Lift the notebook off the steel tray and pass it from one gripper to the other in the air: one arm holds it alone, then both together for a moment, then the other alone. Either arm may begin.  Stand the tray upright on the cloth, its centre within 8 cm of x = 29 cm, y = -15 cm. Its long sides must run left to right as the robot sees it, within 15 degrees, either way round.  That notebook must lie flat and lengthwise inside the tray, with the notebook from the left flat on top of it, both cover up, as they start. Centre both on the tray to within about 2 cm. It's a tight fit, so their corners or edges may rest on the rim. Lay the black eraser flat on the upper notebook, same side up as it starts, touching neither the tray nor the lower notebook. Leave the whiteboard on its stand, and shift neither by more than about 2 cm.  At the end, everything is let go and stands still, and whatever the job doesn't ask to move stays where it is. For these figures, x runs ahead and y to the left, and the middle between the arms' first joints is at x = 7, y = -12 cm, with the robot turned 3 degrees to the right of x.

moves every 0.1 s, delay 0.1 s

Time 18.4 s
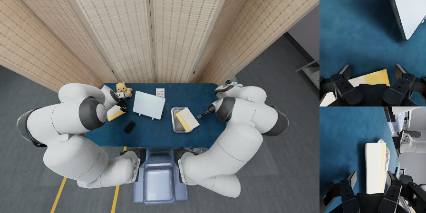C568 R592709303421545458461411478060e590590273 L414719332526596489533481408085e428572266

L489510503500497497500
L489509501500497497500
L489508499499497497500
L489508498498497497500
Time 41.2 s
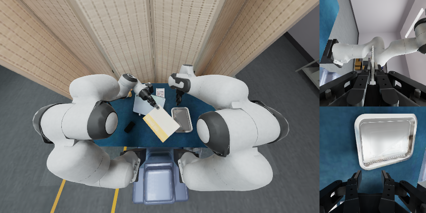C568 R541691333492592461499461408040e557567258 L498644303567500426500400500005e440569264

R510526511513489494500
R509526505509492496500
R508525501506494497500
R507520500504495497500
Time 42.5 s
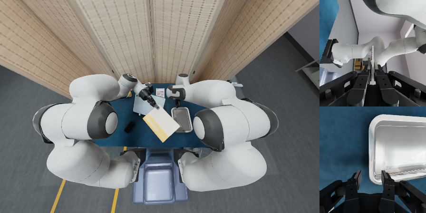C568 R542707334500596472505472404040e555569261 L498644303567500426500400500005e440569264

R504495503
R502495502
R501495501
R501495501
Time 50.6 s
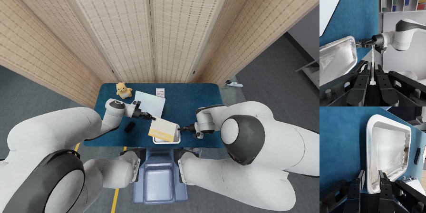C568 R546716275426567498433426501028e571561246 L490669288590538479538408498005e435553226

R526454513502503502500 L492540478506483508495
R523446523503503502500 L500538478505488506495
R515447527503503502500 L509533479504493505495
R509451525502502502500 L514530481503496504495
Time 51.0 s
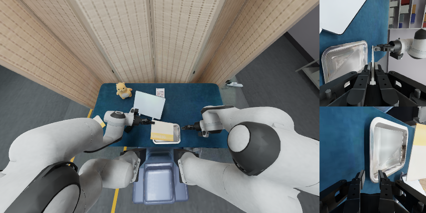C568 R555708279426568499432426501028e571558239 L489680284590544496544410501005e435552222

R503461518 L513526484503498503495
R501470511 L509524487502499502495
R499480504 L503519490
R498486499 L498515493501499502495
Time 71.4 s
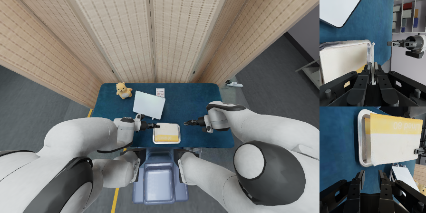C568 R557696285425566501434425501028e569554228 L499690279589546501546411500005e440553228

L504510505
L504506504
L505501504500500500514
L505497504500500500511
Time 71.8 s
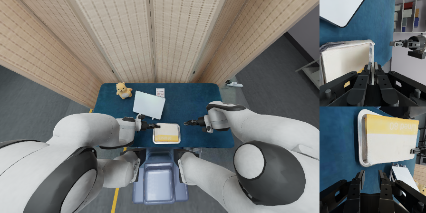C568 R557696285425566501434425501028e569554228 L499693279589546501546411501005e440554233

L504499504500500500521
L503501503500501501512
L499509503500501501510
L496516503
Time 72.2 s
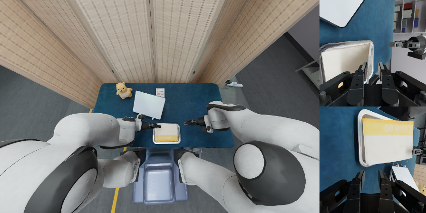C568 R557696285425566501434425501028e569554228 L499693279589546501546411501025e440555234

L494524503
L493529504
L492531506
L493532507
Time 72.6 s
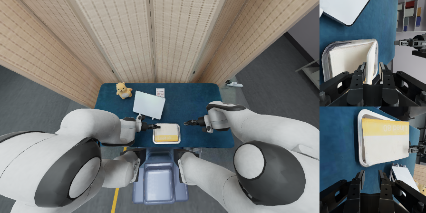C568 R557696285425566501434425501028e569554228 L498699278588548500548412500026e441557239

L494528508
L495525508
L491516508
L486508508
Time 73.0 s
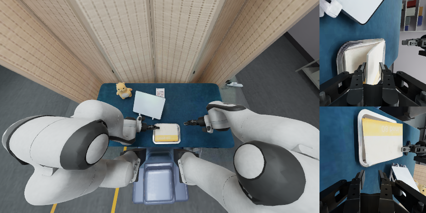C568 R557696285425566501434425501028e569554228 L496706278588548499548412500026e440561250

L480502508
L475497506
L472493505
L472490504
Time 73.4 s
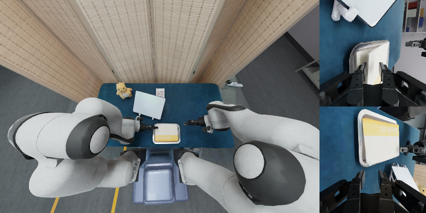C568 R557696285425566501434425501028e569554228 L491709279587549501549413501026e438562253

L470479506500500497500
L467469507500500497500
L463458510500501499500
L459450511500502501500
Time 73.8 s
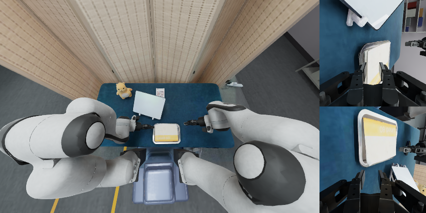C568 R557696285425566501434425501028e569554228 L483707281588548500548412501026e435561251

L459452508501504506540
L461458505501506510540
L463469499502509516540
L463480495502512521540
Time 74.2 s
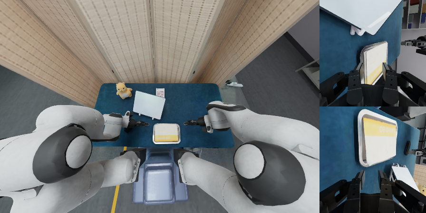C568 R557696285425566501434425501028e569554228 L471697285585553496553415497044e432556238

L462488493502514526535
L460492493502516528524
L460494493502516530512
L460495494503516530500
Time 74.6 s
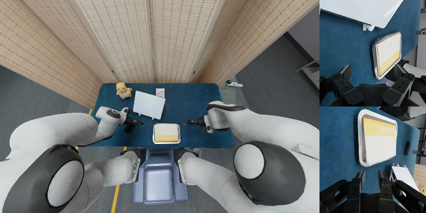C568 R557696285425566501434425501028e569554228 L460695284568571485570430485084e434553226

L459497495503516530500
L458498495504516531500
L456500495504516531500
L456501496504516531500
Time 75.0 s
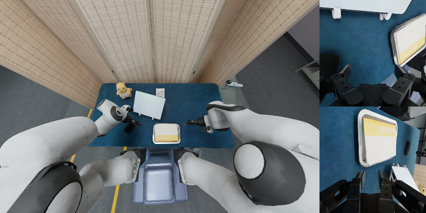C568 R557696285425566501434425501028e569554228 L450696284541588477582453468085e436552220

L457502496504515529500
L458502496504513528500
L461502496504512525500
L464501497504510523500
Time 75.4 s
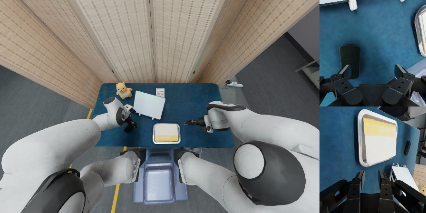C568 R557696285425566501434425501028e569554228 L440698284512596474585477452085e438552217

L468505497504509520500
L470509498504507518500
L476516498504505514500
L482524499503502510500
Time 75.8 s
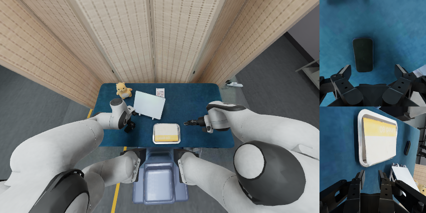C568 R557696285425566501434425501028e569554228 L433700283492597477582493442085e440552218

L488529499502500506500
L492533500500499503500
L494530501
L495525502
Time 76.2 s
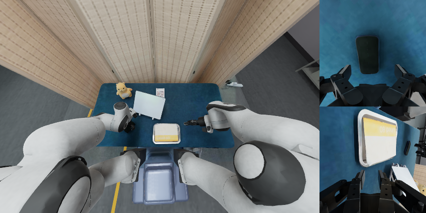C568 R557696285425566501434425501028e569554228 L430707282486597479580499440085e438553225

L496516505
L496508507
L495502508
L494500508502499502500
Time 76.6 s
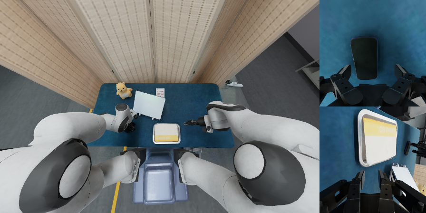C568 R557696285425566501434425501028e569554228 L430712281487596477580497441085e436554232

L494499507502499503500
L494499506502499503500
L494499506502499502500
L494499506502499502500
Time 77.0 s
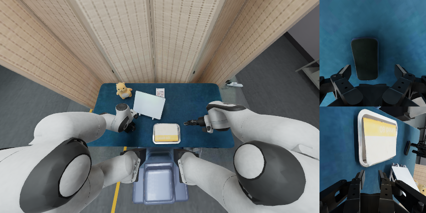C568 R557696285425566501434425501028e569554228 L430712281487596477580497441085e435554233

L494499506502499502500
L494499506502499502500
L494499506502499502500
L494499506502499502500
L495499505
L497500503
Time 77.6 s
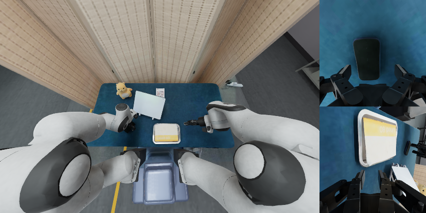C568 R557696285425566501434425501028e569554228 L429712282486597479581499441085e435554233

L499500502
hold
hold
L498506502500498500500
L496512503
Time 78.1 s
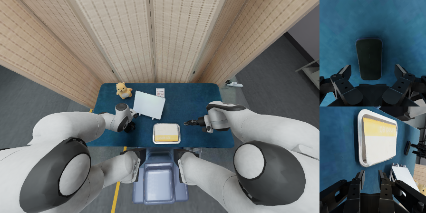C568 R557696285425566501434425501028e569554228 L429712283485597479581500441085e435554233

L496517503500497500500
L497522503499497499500
L499522502498497499500
L500521501
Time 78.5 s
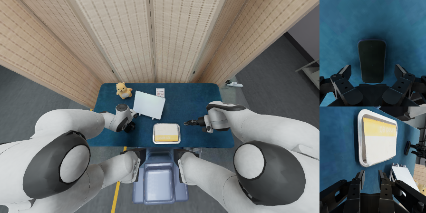C568 R557696285425566501434425501028e569554228 L428715284484597480582501443085e433556237

L500515501
L499510501
L499505501
L498502501
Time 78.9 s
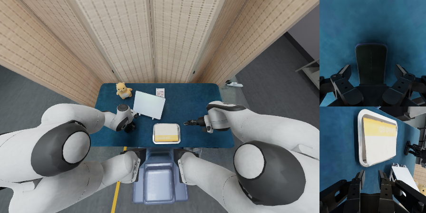C568 R557696285425566501434425501028e569554228 L428719284486597478583500444085e430558243

L498501501
L498501501
L498501500
L498501500
L498501500
L498501500
L498501500
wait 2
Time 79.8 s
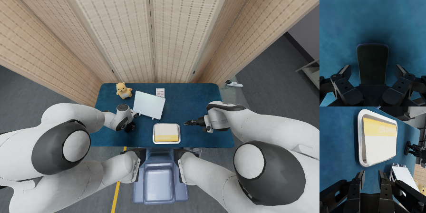C568 R557696285425566501434425501028e569554228 L427719284486597478583500444085e429558244

hold
L502500500
L502500500
hold
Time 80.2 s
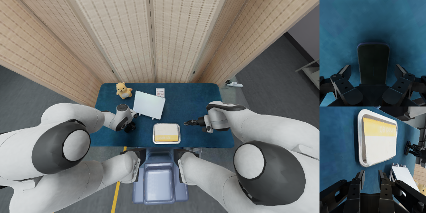C568 R557696285425566501434425501028e569554228 L427720284486597478583500444085e429558244

hold
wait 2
L501500500500500500493
L501500500500500500493
L501500500500500500487
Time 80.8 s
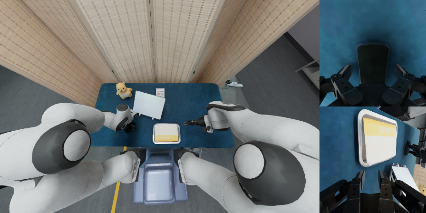C568 R557696285425566501434425501028e569554228 L427720284485597478583500444081e429558244

L500500500500500500493
L500499500500500500486
L500499500500500500492
L500499500500500500487
